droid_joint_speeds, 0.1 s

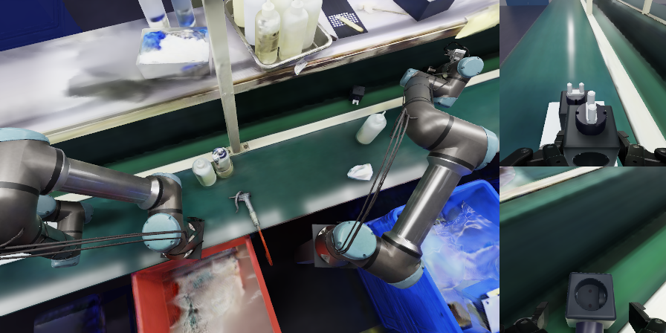R joints -118 -154 -50 -27 95 -187, 823 -861 65, 60 -21 -77, -33 -94 0, 88. L joints 11 -120 -133 35 94 -183, -3 918 94, -22 77 -60, 96 27 0, 58. Camera -100 2 1018, 39 3 -92, 3 -100 -2

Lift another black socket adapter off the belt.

[0.00, -0.13, 0.22, -0.08, 0.00, 0.01, 0.00, 0.00, -0.18, 0.04, 0.14, 0.05, -0.02, 0.80]
